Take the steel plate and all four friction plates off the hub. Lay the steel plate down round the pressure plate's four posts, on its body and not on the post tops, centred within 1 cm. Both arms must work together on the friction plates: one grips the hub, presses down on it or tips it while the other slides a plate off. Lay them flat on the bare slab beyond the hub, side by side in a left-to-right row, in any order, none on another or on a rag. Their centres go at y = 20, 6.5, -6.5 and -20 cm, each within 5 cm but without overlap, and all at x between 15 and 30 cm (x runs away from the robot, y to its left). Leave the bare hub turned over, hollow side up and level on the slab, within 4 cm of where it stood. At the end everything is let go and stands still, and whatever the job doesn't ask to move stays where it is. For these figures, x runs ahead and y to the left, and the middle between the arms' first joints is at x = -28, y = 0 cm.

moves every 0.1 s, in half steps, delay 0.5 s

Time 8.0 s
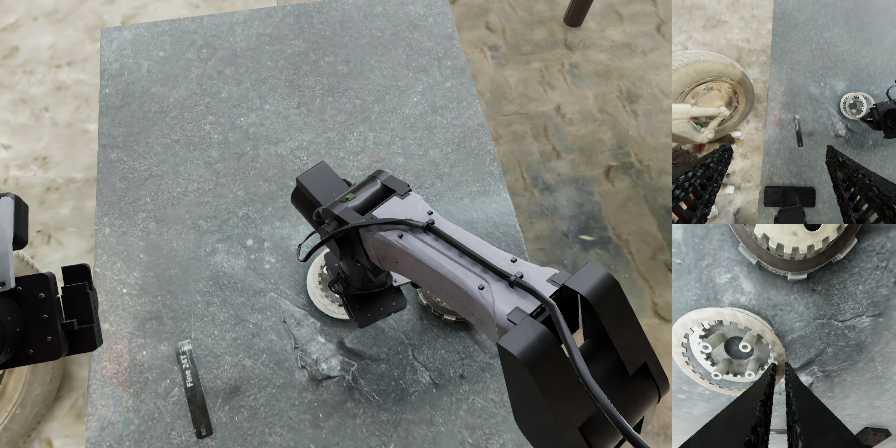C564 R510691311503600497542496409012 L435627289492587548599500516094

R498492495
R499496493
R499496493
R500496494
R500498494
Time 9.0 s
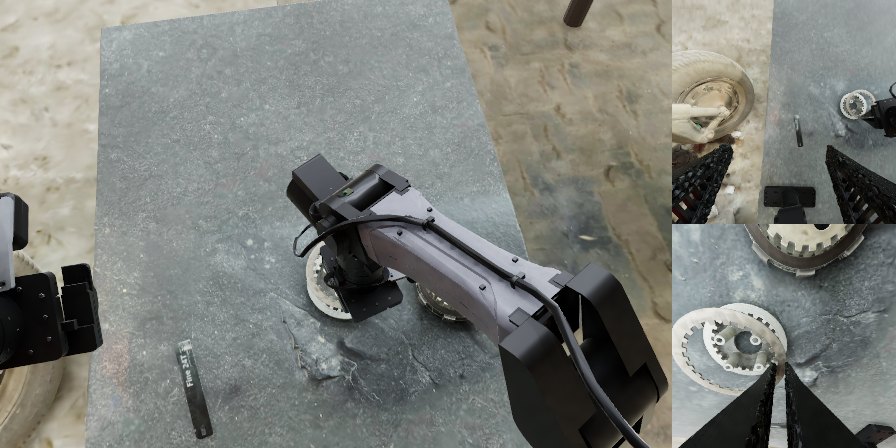C564 R508689313501600499542498409012 L435627289492587548599500516094

R499500502
hold
R499508502
R498514504
R499524502
R498534504
R499542502
R500548500
R500548500
R499546502
R499540502
R500536500
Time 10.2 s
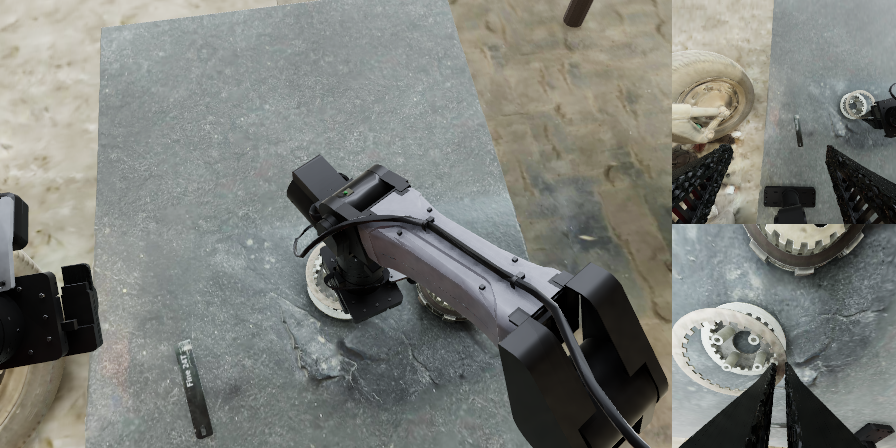C564 R508690312501600499542498409012 L435627289492587548599500516094

R500532500
R501528498
R501528498
R503526497
R503526497
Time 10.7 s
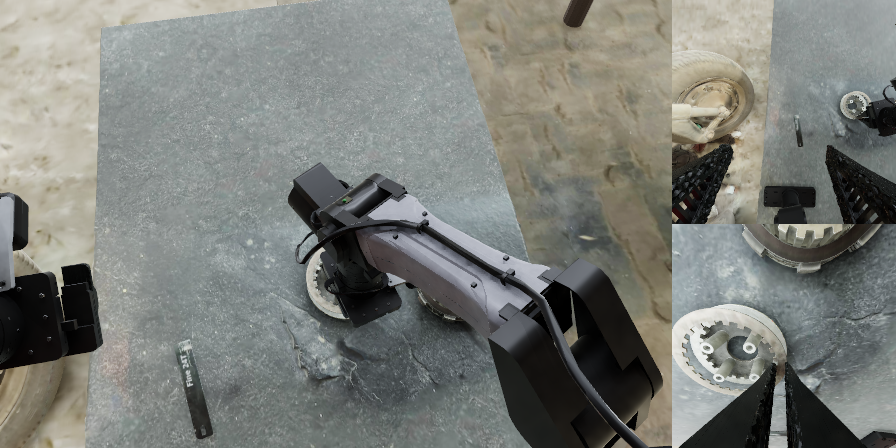C564 R508694313501600499542498409012 L435627289492587548599500516094

R502522496
R500514500
R498504504
hold
hold
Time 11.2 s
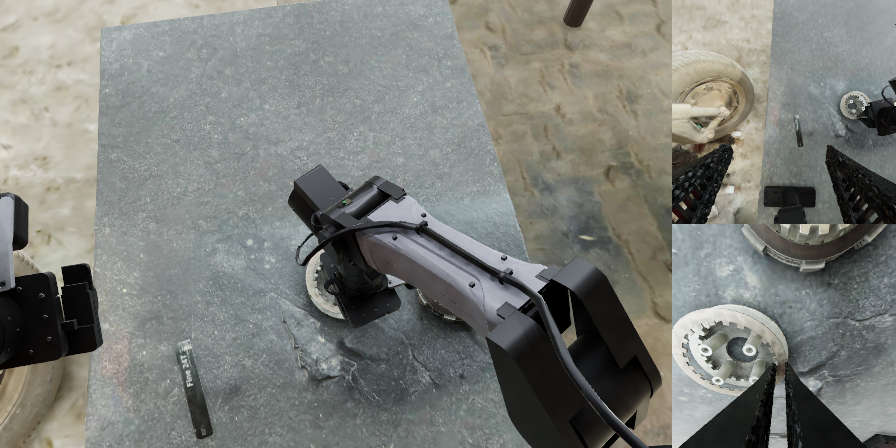C564 R508696312501600498542498409012 L435627289492587548599500516094

hold
hold
R501500498500500500514
R501498498500500500508
R501486498500500500506
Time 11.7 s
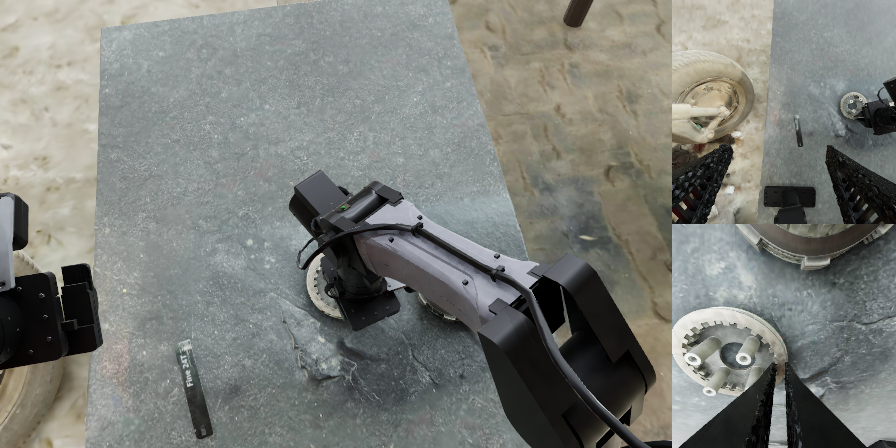C564 R508697313501600498542498409012 L435627289492587548599500516094

R501474498
R503444499 L517510505500508500500
R504416500499500502500 L535522510500514500500
R518400508499508513500 L578546522499530502489
R537398509499516523500 L609558531501542503489
R566416513496526535500 L631562538506550502485
R580432516496530546500 L633562545507550503491
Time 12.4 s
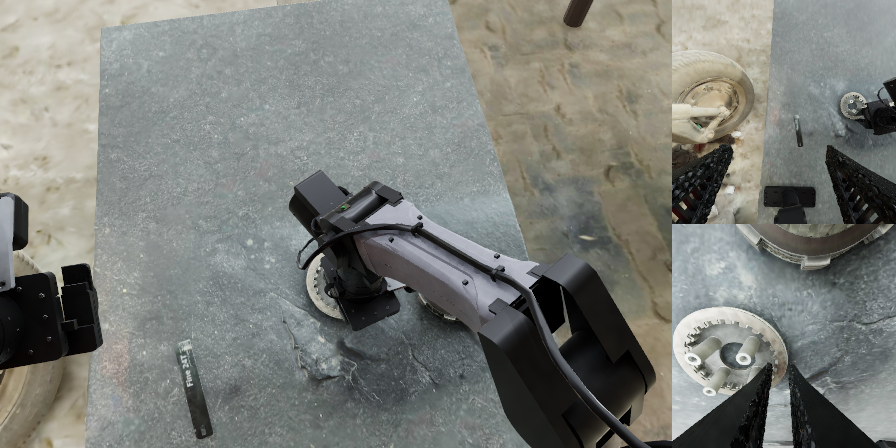C564 R508697312501600498542497409020 L436627289492587548599500516094

R582458511492530551500 L632564552510550502486
R571472517496530557500 L633566556510550502491
R558472527500528561500 L633572561508550501486
R554468532506528563500 L638580565506552500491
R551464534509526560500 L640582564506554500486
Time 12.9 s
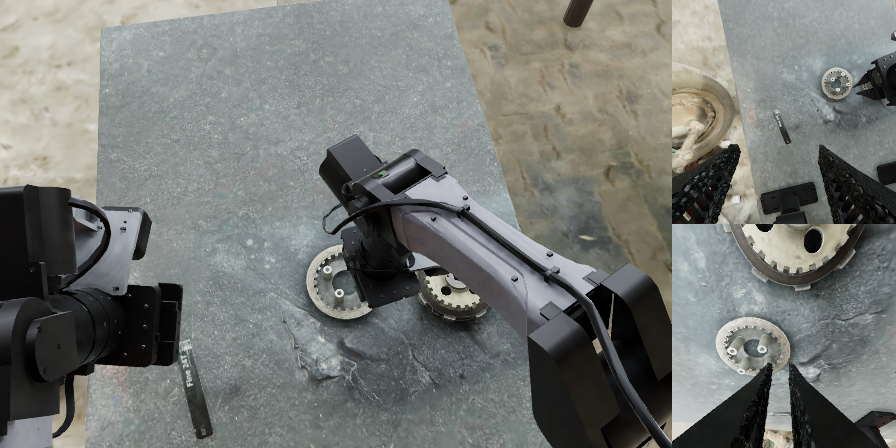C564 R519685316485599495525499403020 L462644294510591541598499479073

R551464534510526559500 L644580561506558500491
R539476532512518549500 L647580558507560499486
R532490527512510538500 L652580556506564496491
R516506518511502526494 L654572557505564493487
R508518512508496517494 L655560559508564491492
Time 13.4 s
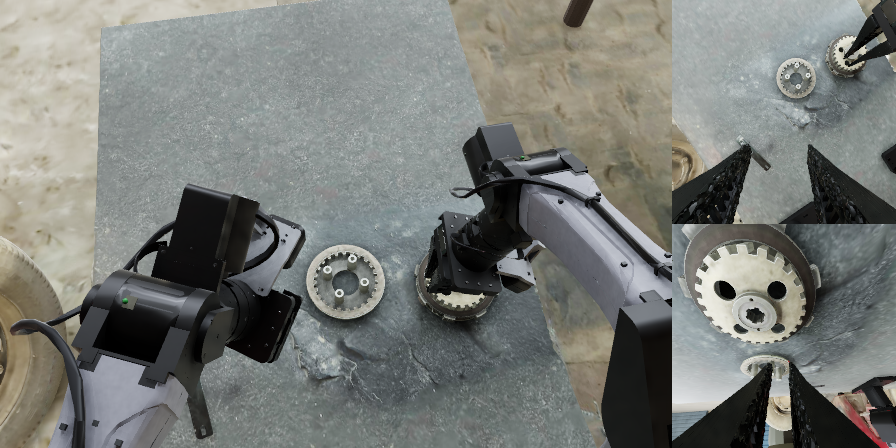C564 R536687319457590495500494400020 L487659301521591535586500449054

R501520507508496512500 L632546552509552489493
R499516508508496508500 L604544537507540488500
R497512507508498508500 L569540527507526490500
R499512508508498506500 L549538523507516490500
R498512506507498505500 L540528519504512491500
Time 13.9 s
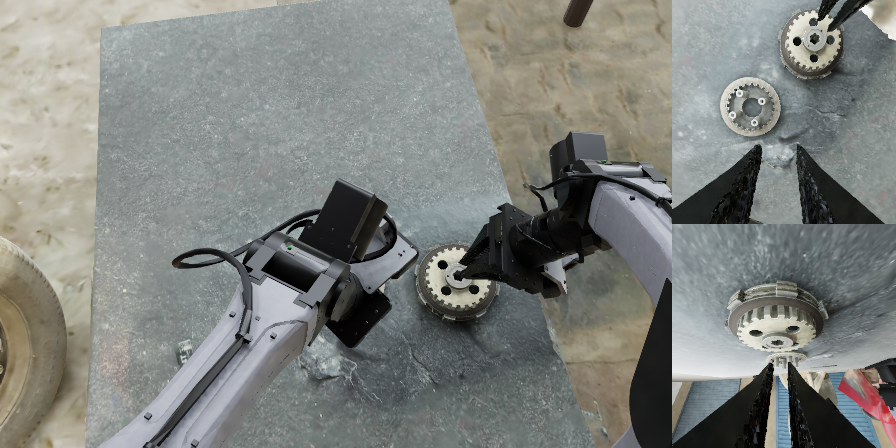C564 R544688323440580502490495401015 L516681311530593521559500419032

R500512506507498505500 L534524512504510491500
R499508508506498507500 L527518503500508494500
R500510506505498504500 L522512499499508493500
R501510503 L518510494498508495500
R501508503 L516512494495508496500
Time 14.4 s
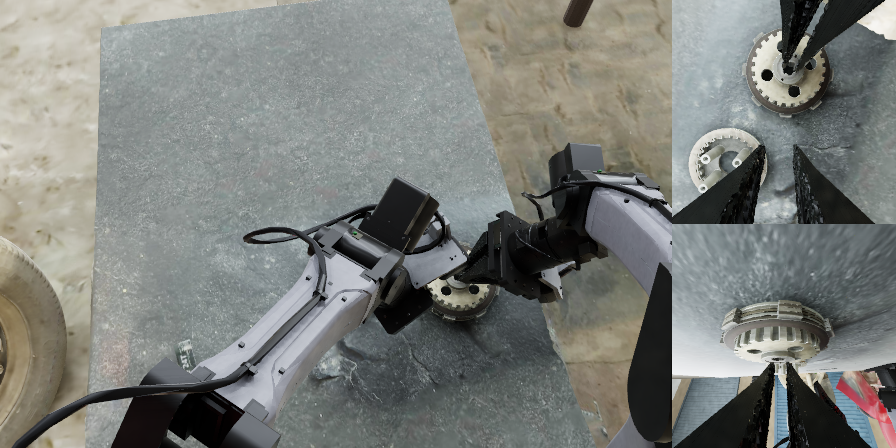C564 R544692323439579503490496401015 L525689315534592521550501414030

R502510501 L514512493495508496500
R502510501 L515514491495508496500
R502508501 L512510492497506497500
R504508500 L510506496
R504508500 L506502496
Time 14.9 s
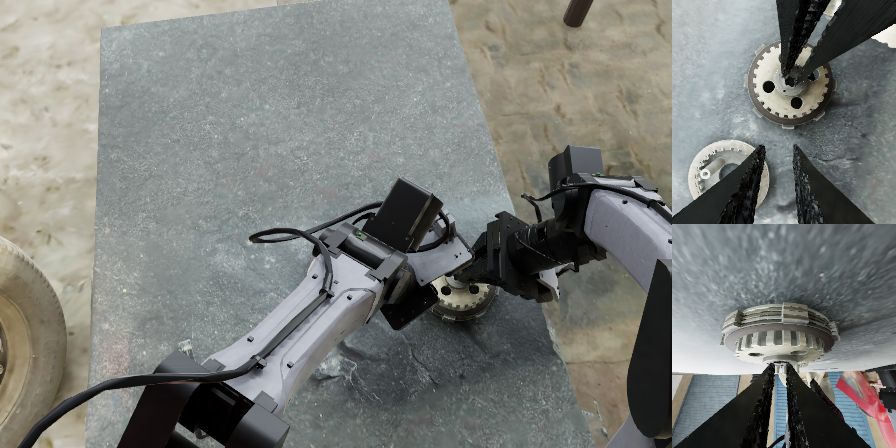C564 R544692324438578504491498400015 L526689316535591522550502413030

R504508500
R504508500
R504508500
R504508500
R504508500
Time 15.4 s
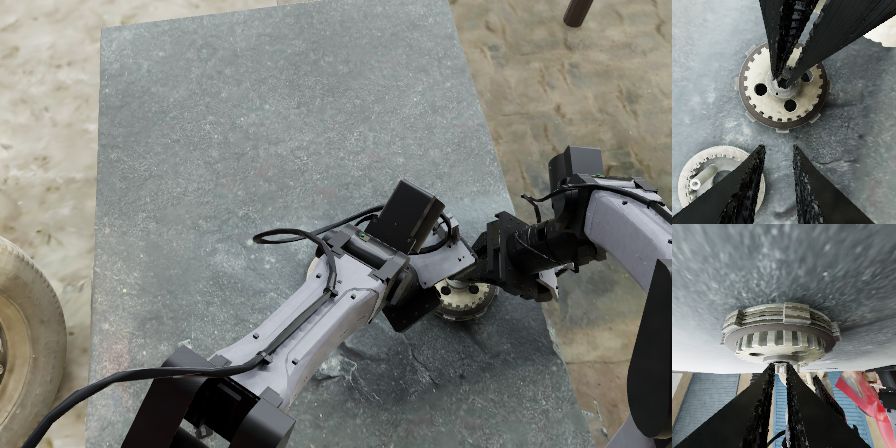C564 R544692324437577504491498400015 L528691315538591520547500412030

R504508500
R504508500
R504508500
R504508500
R504508500
R504508500
R504508500
R504508500 L504504502
R504508500 L509508504
R504508500 L517518507
R504508500 L524524510
R504508500 L521522511
R504508500 L517514516
R504508500 L512502518505496498500
R504508500 L508498517505494498500
R504508500 L508498517505494498500
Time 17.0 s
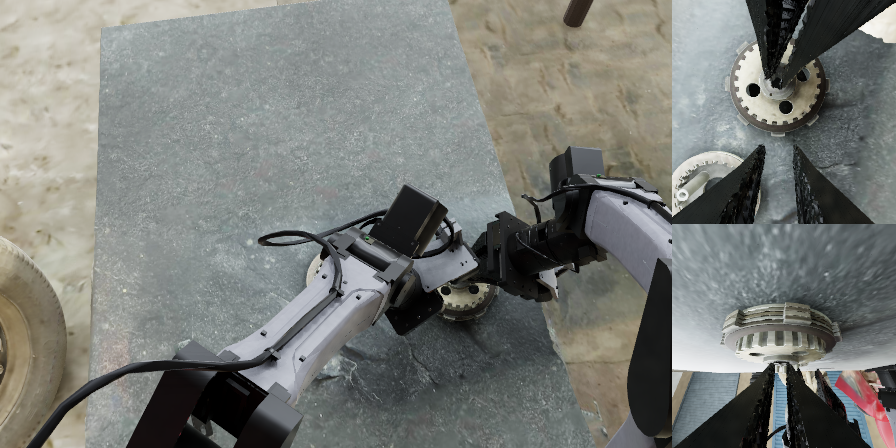C564 R544692324436577504491499400015 L529695315537591518546499411030

R504508500 L508498517505494498500
R504508500 L507498518505494498500
R504508500 L506498518505494498500
R504508500 L506498516505496498500
R503508497 L507498514
R503508497 L505496513
R504508495 L504496510
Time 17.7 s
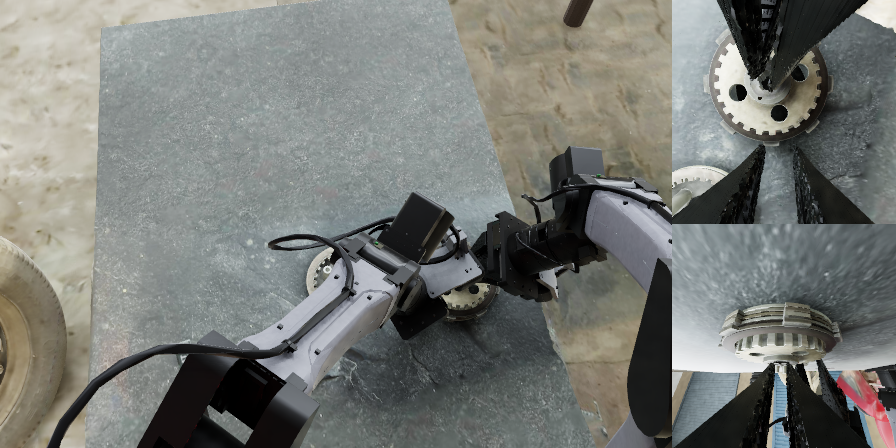C564 R544692324436577505491499400015 L531698314537591517545498411030

R504508495 L503496508
R504508495 L503496508
R504508495 L504490506
R502508494 L502482505
R502508494 L498466504
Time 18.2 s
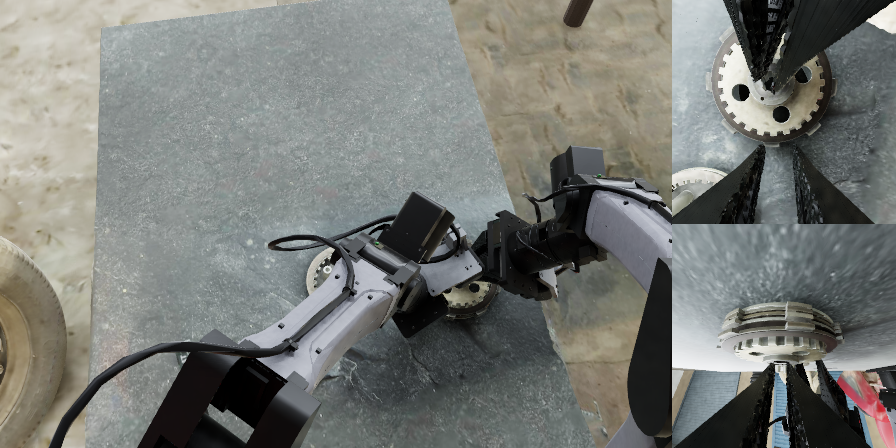C564 R544692325436577506491500400015 L531698315537591518547499412030

R502508494 L494448504
R504508495 L483434510
R505508493 L467428510499504502500
R504508495 L459438500497506503500
R502508494 L457448495494506504500
R502508494 L470468479492506503500
R502508494 L489478469495508502500
R505508493 L499482467496508500500
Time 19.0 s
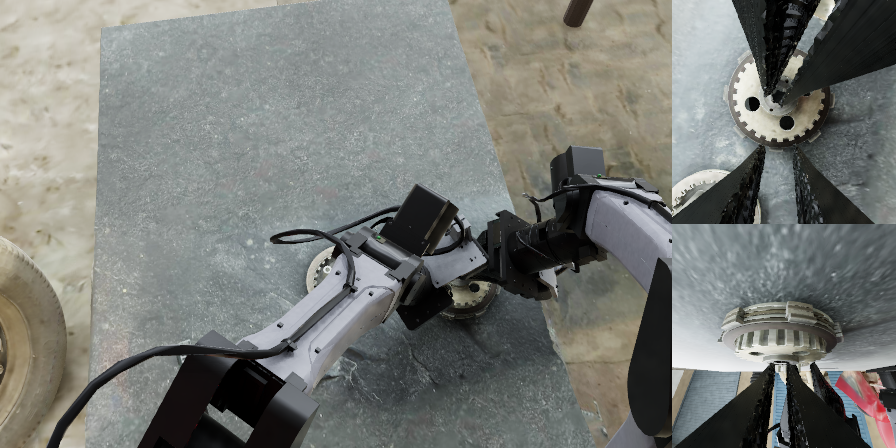C564 R544692325436577506491500400015 L533693319538590521547501412030

R505508493 L496486468496506500500
R505508493 L496486468496506500500
R502508494 L493486471496506500500
R502508494 L489484476
R503508493 L486482477
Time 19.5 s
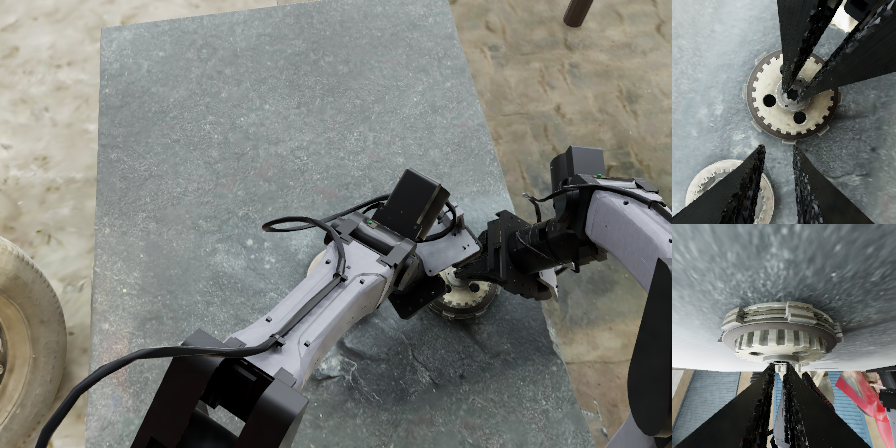C564 R544692325436577506491500400015 L530692320537591521547501412030

R504508495 L486482477
R505508493 L486482477
R502508494 L489480480
R502508494 L491476485
R502508494 L495478487
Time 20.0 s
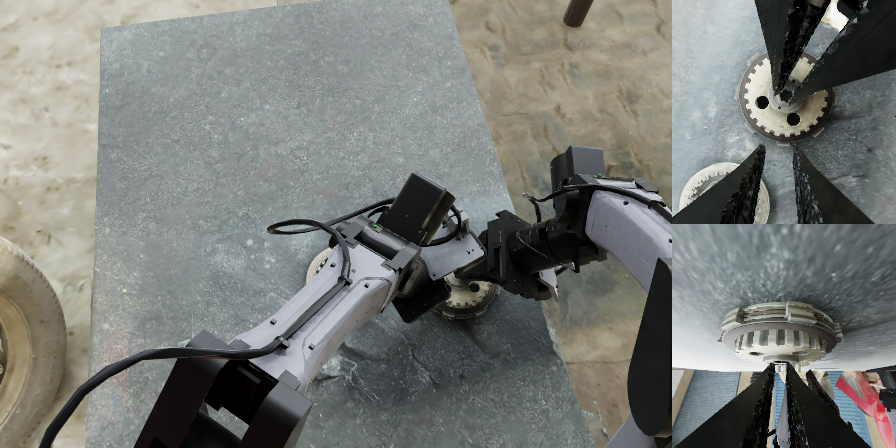C564 R544692325436577506491500400015 L531692319537591521546501411030

R504508495 L496488490
R505508493 L497502492
R504508495 L496508494
R502508494 L499508497
R502508494 L500508500
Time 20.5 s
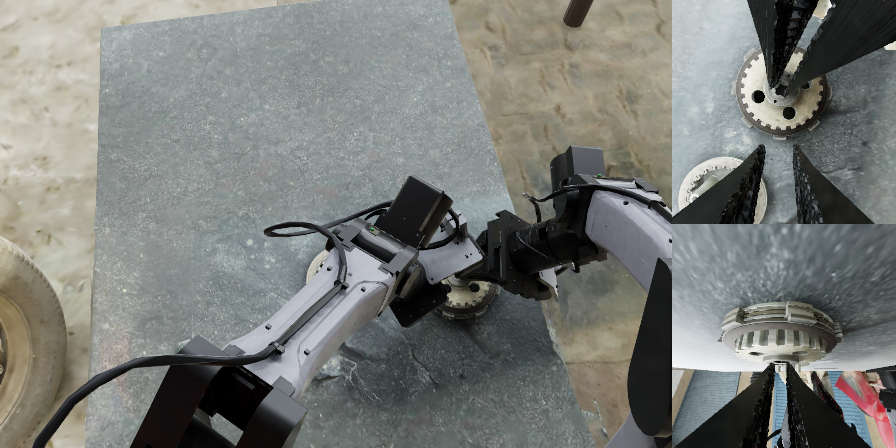C564 R544692325436577506491500400015 L530690317538590520545501411030

R503508493 L500506500
R504508495 L500506500
R504508495 L502506501
R502508494 L501504503
R502508494 L501504503
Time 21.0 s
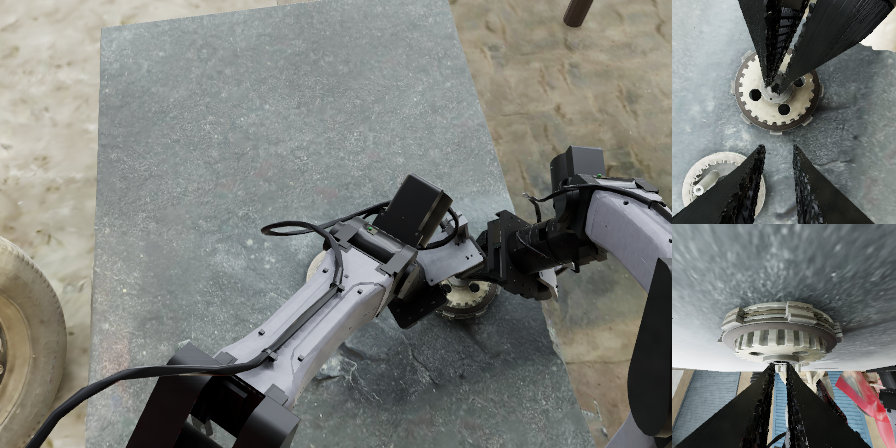C564 R544692325436577506491500400015 L530690316538591518544500410030

R502508494 L501504503
R505508493 L501504503
R505508493 L501504503
R504508495 L501504503
R502508494 L501504503
R502508494 L501504503
R502508494 L502510505
R505508493 L505516509
R505508493 L512528514500502500500
R504508495 L516538518
R502508494 L517536520
R502508494 L517526520504502495500
R504508495 L515510521507502494500
R505508493 L514504519507502494500
R504508495 L512504514506502496500
R502508494 L511506511
R502508494 L509506508
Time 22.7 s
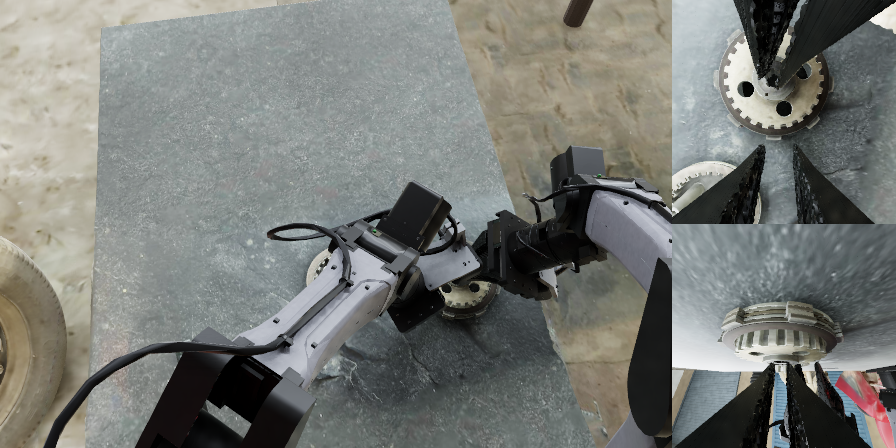C564 R544692325436577506491500400015 L530697316536592515544498410030

R502508494 L506506507
R504508495 L506508507
R504508495 L504506506
R504508495 L503504503
R502508494
